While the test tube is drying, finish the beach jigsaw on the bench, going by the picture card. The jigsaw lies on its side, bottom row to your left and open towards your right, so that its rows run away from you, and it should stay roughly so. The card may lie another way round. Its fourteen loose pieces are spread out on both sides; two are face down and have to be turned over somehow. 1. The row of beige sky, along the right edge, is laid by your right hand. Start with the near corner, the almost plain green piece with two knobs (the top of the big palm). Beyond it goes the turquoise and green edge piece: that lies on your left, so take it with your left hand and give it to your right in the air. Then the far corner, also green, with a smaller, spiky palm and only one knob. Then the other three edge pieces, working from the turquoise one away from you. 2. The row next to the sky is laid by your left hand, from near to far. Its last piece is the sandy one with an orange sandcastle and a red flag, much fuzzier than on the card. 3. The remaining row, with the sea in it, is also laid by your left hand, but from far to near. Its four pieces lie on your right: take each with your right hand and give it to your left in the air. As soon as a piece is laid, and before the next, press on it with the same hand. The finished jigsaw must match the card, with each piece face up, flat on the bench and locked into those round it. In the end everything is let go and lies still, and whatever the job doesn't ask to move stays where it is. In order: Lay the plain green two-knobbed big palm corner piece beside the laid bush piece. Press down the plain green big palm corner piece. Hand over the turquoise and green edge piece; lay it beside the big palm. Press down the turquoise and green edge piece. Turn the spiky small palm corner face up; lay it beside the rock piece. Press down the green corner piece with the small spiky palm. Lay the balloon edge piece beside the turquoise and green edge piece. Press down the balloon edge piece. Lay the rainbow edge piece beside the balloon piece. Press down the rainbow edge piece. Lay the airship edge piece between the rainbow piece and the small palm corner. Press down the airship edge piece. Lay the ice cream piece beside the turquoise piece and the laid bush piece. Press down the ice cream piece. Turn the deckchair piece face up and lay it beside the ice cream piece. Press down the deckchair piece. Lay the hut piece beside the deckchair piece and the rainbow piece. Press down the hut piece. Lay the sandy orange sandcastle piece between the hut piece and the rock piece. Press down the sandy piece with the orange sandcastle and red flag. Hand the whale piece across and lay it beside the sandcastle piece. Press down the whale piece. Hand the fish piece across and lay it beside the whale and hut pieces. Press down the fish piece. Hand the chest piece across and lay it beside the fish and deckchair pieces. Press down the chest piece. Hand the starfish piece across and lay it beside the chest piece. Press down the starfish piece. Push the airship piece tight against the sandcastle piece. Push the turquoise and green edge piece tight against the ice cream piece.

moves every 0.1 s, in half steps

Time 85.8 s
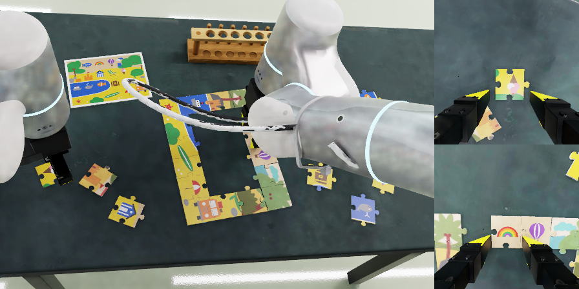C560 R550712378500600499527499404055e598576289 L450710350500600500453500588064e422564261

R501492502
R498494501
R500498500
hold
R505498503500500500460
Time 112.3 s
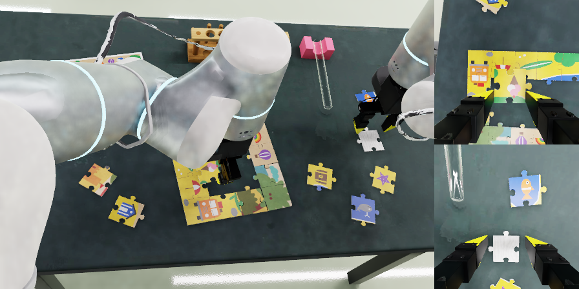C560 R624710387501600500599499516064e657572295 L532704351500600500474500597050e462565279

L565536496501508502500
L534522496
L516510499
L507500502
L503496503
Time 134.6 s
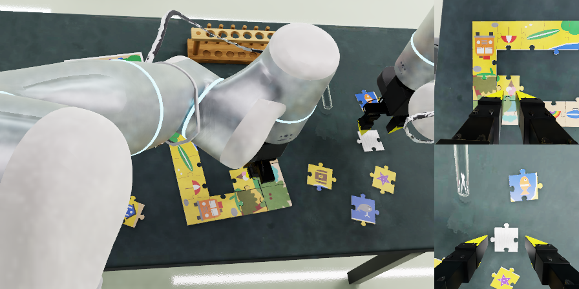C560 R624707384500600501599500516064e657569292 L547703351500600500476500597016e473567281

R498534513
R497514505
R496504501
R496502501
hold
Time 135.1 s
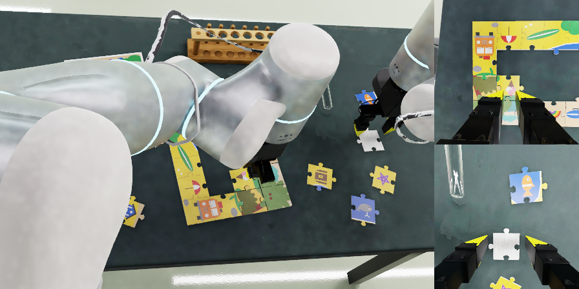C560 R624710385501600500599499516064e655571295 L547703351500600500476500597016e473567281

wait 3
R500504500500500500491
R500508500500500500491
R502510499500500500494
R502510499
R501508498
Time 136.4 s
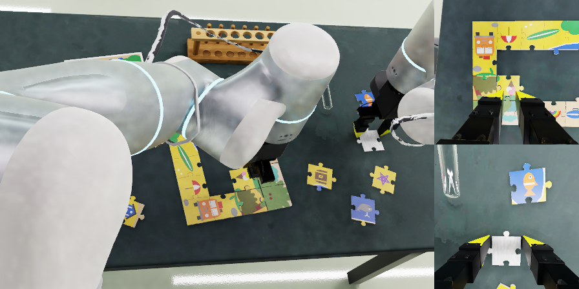C560 R624712386500600501599500516055e654572296 L547703351500600500476500597016e473567281

R499504498
hold
hold
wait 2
R502500499499500498489
R502500499500500500489
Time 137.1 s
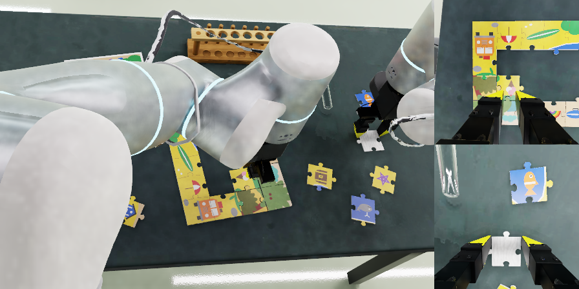C560 R623713385500600501599500516051e654572296 L547703351500600500476500597016e471567281

R500500500500500500493
R500500500500500500494
R502500499500500500494
R502500499500500500504
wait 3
R499492502 L501490502500506485500
R500484506 L499482502502510472500
R500472506 L486466502505518446500
R496462509 L478452502510526426500
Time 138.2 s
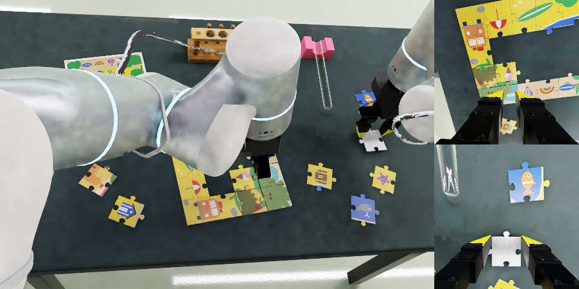C560 R624711385501600499599499516051e655572295 L551696353527596505494496600016e456570283

R480462502501510512500 L464454498510520420500
R480476502501510512500 L456476498503506445500
R478478496499512519500 L463484494502508449500
R482486497500508515500 L478476502508510456500
R456472486493526535500 L479478500507506450540
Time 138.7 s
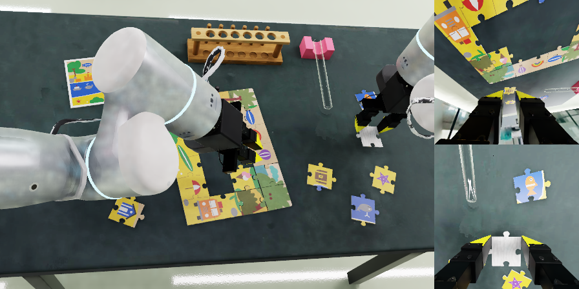C560 R618706383487599498599513506051e661571293 L548686353569572507507483598023e417592284

R460476484492522531500 L476482503510506455540
R450462485492530544500 L479480498510508447538
R460472491495524533500 L478482504511506453518
R449464481484530546500 L478476504513504442507
R456474484485522535500 L480482504512500455500
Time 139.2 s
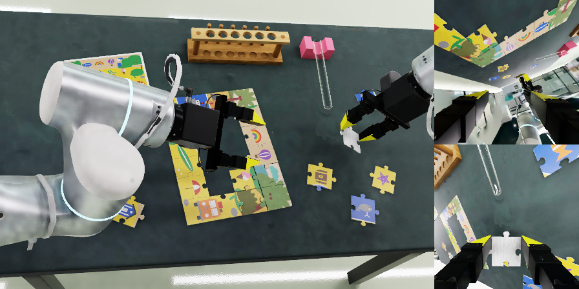C560 R605700377454589495587544480051e673574290 L545678354592538508507463593067e395627280

R449464483482530547500 L479472506514500440500
R416450470467540566500 L488468503522504440500
R408446462456542577500 L487474512513498444500
R413448471449536577500 L508492512503496468500
R414450469443530577500 L532498511496496485500
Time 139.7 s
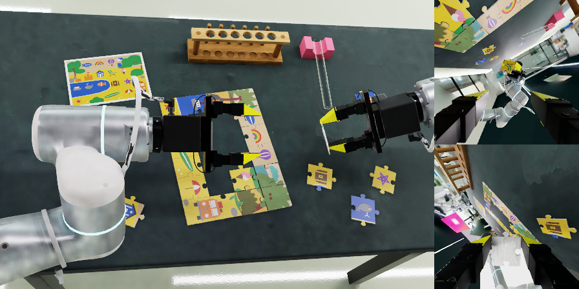C560 R582686367410543491538567436051e686583291 L545672355600502509493450586067e390665272

R415460472445520568500 L551496504498500494500
R416472470445512564500 L558494500
R419486478462506542500 L543496498
R423502485478504523500 L528498496
R433496492491500511500 L512500499
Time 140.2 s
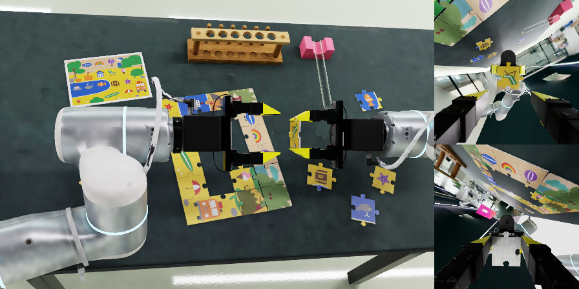C560 R562680361400501492507550414050e688597300 L553671355600500509492450586067e396669277

R446498495 L506502500
R473500501
R488496501
R497496503
R497496503
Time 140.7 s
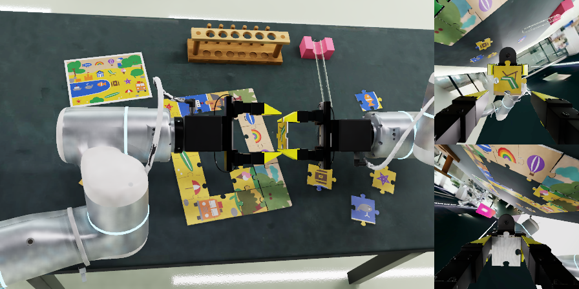C560 R557680360400500492508549413050e685599302 L553671356600500509492450586067e396669278

R499498502
R498498501
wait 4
L504504501500500500496
L509506502
L511508501
L508504500
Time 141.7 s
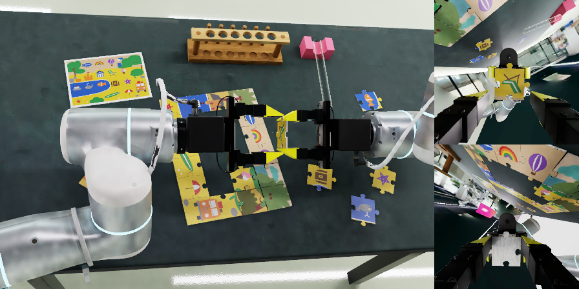C560 R557680360400500492507550413050e685599302 L555672356600500509492450586064e397670278

L508502500
L510500499
L512498499
L510498499
L508498500
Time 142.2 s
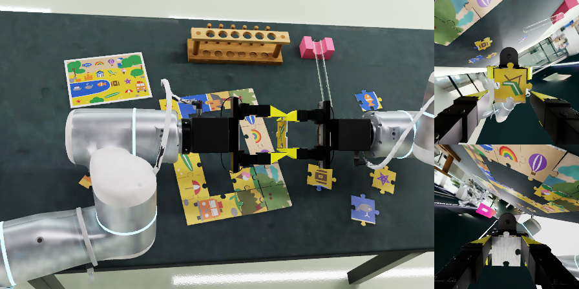C560 R557680360400500492507550413050e685599302 L557672356600500509492450586064e399670280

hold
hold
hold
hold
L500500500498500501480
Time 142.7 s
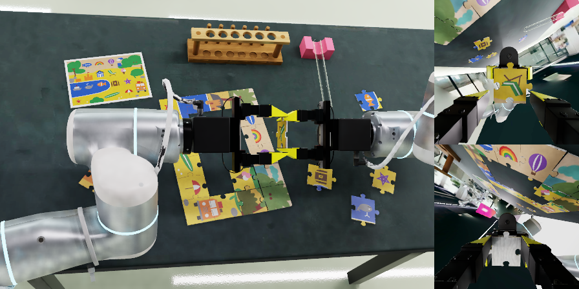C560 R557680360400500492507550413050e685599302 L557672356600500509492451587060e399670280

L500500500498500501480
L500500500500500500490
L500500500500500500494
L500500500500500500494
L498500501500500500494
L500500500500500500504
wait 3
R500500500500500500516
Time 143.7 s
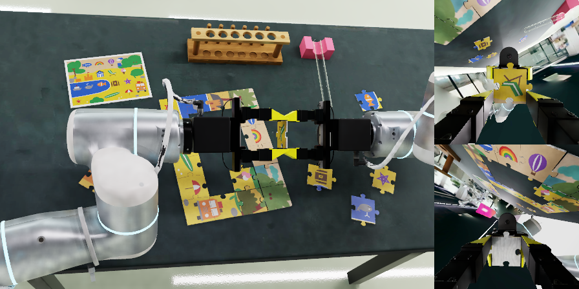C560 R557680360400500492507550414052e685599302 L557673356600500509492451587051e399670280

R500500500500500500516
R500500500500500500510
hold
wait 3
R515500500 L487500499499500502500
R528500502 L475502499
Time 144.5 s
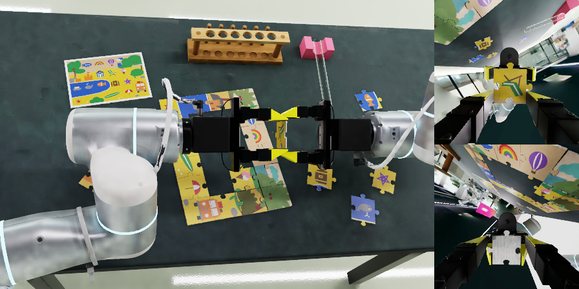C560 R558679360400500491508550414065e686597301 L557672356600500509493451587051e399666281

R562514497508496483500 L462518505490500522500
R591528491513494467500 L454536515480498539500
R606536478526482445500 L468552526476494567500
R608542463533470426500 L491556526472494575500
R559510475523480456500 L496526524488498560500
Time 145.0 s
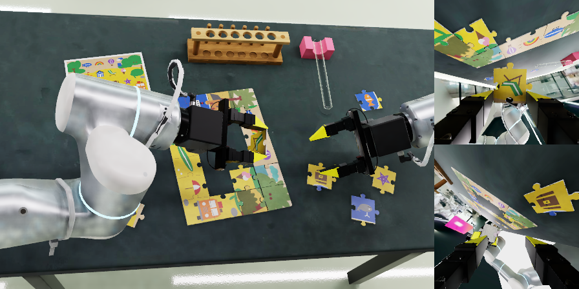C560 R580690356411542481541553426065e687585292 L550686359591540507503476597051e402629287

R553510466517470458500 L505518526491496557500
R547526474509476466500 L501518525489492549500
R559526473516468456500 L509524523491494555500
R547524476511476466500 L507514523491494548500
R555528467507464459500 L510526526491492557500
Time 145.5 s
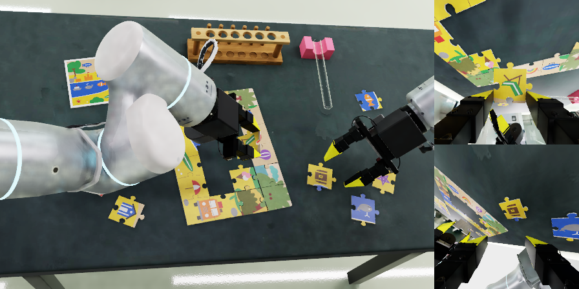C560 R593697348438571467574539446065e682576287 L548695363566575504499496600051e429592291

R547528476501472468500 L513516523495490547500
R557536473505462459500 L515532531494488564500
R581552462502450448500 L515548529485478579500
R576556459495448447500 L518550543492478590500
R544540473494466464500 L534526538502492566500
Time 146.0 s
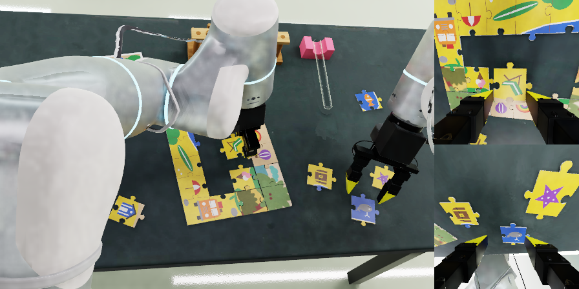C560 R610707341485587453598506479065e670573290 L547706369514599498476506597051e472574288

R521526486494484481500 L535518527508500543500
R511512495498494492500 L515518510504500522500
R507504502 L504510505503502510500
R505500503 L498506501
hold
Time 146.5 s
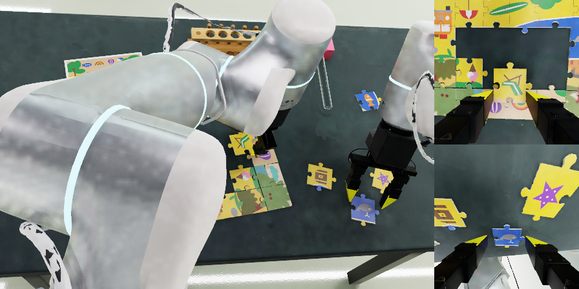C560 R612709339492587451599500484065e666573293 L550709372500600500475500597051e489575286

hold
hold
hold
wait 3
L497502490
L495504483499502498500
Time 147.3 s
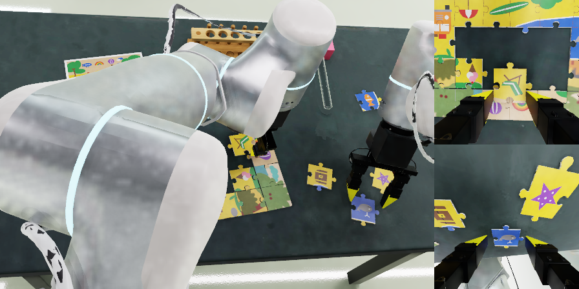C560 R612709339492587451599500484065e666573293 L550709371499600500475499597051e489575286

L489508468
L484508459
L488510464498502501500
L493510477
L498506492
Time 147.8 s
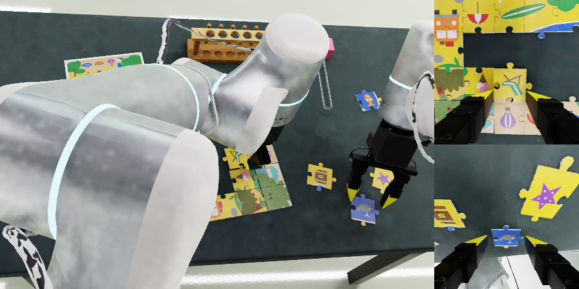C560 R612709339492587451599500484065e666573293 L548712364499600500477500597051e488573285

L499504496
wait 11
L498498501
L500498500
L500500500
hold
hold
L500500500500500500514
hold
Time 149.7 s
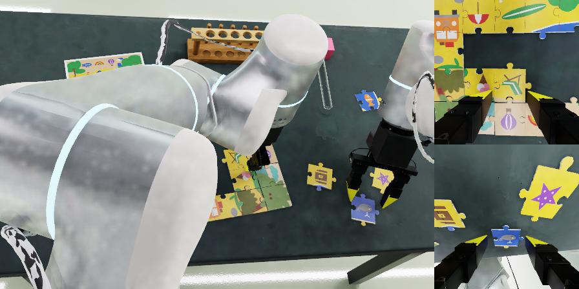C560 R612709339492587451599500484065e666573293 L547712364499600500477500597059e487573285

L500500500500500500496
L500500500500500500488
L500500500500500500493
hold
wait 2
L500496500500500500506
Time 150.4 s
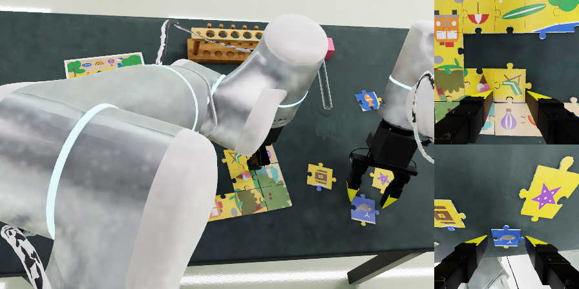C560 R612709339492587451599500484065e666573293 L547712364499600500477500597053e487573285

L500492500500500500506
L500492500
L502492501
L502494501
L502496501
L502496501
L502496501
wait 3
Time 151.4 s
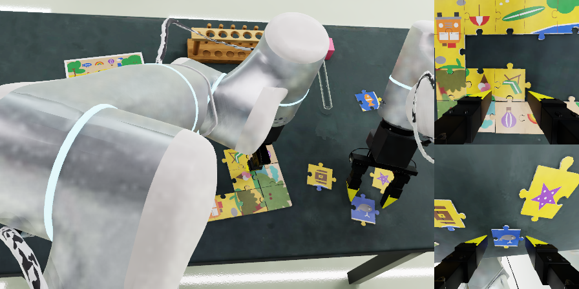C560 R612709339492587451599500484065e666573293 L547711364499600500477500597057e487572284

hold
hold
L496500499500500500460
L494500500500500500460
L487500499500500500473
L483502499500500500492
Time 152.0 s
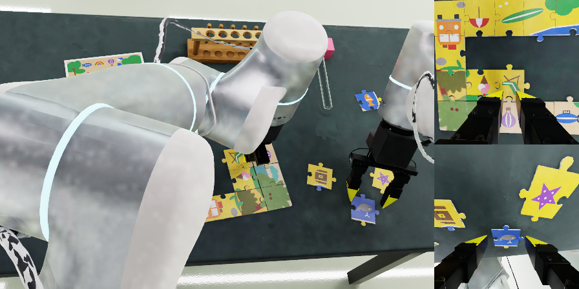C560 R612709339492587451599500484065e666573293 L547711364500600500477500597017e487572284

L485506498
L488510495
L490514495
L492514494
L493514496
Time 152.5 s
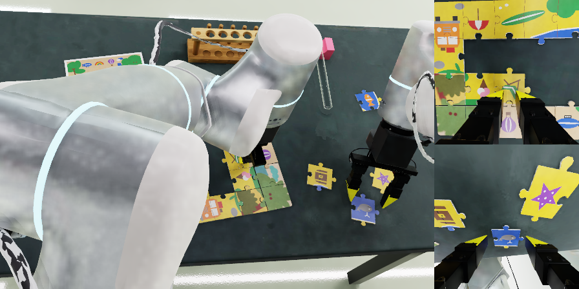C560 R612709339492587451599500484065e666573293 L545712364500600500477500597017e486572284

L494514495
L494514495
L494514495
L494512495
L494510495
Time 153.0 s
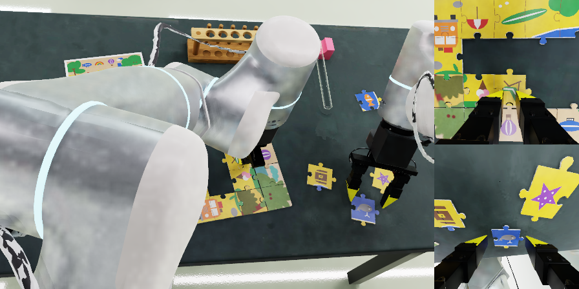C560 R612709339492587451599500484065e666573293 L545713364500600500477500597017e486572284

L494510495
L495508497
L497508497
L497508497
L497508497
L497508497
L497508497
L497508497
L497504497
L498502499
L498504499
L498504499
L499496502
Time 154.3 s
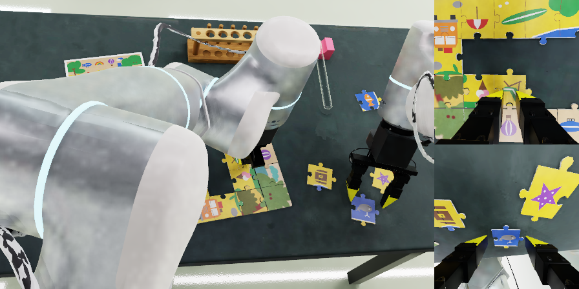C560 R612709339492587451599500484065e666573293 L545713364500600500477500597017e486572284

L502488508
L502486508500500500539
L504488507501500498539
L502492501501500498525
L502494501502500499506
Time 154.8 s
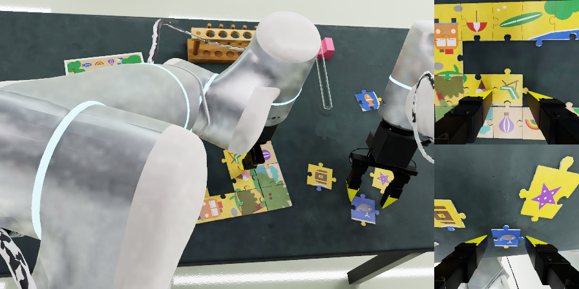C560 R612709339492587451599500484065e666573293 L545711364500600500477500597054e485572284

L502496499
L502496501
L502496501
hold
L499498498500500500461
L495498497500500500461
L491500496500498500475
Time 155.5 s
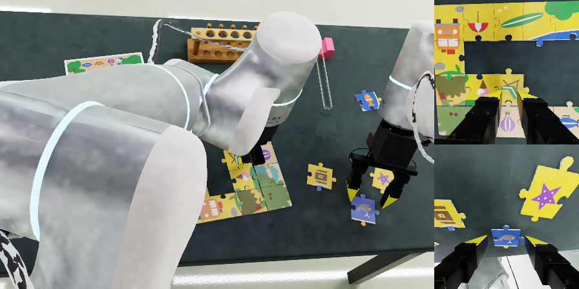C560 R612709339492587451599500484065e666573293 L545711364500600500477500597019e485572284

L489500497500500500494
L491504496
L493508496
L493510496
L493512496
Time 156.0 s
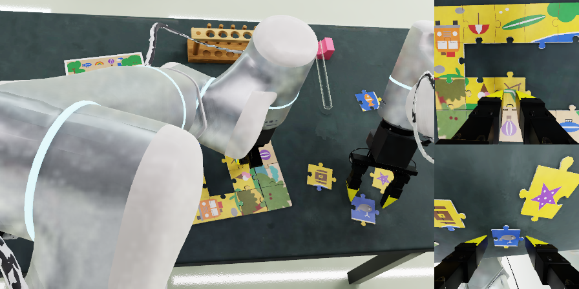C560 R612709339492587451599500484065e666573293 L544712363500600500477500597017e485571284

L495510497
L495510497
L495508497
L495506497
L498506499
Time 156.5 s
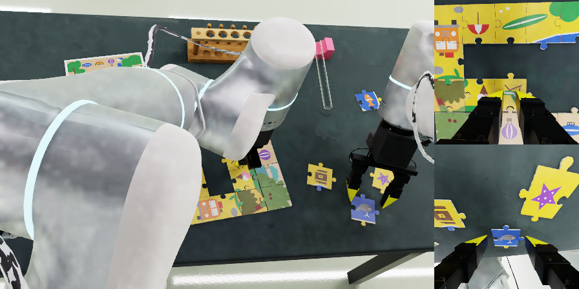C560 R612709339492587451599500484065e666573293 L543713363500600500477500597017e484571284

L498504499
L496504499
L498504501
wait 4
L499494504
L502486508
L502474508
L504462507
L491460496502504499500
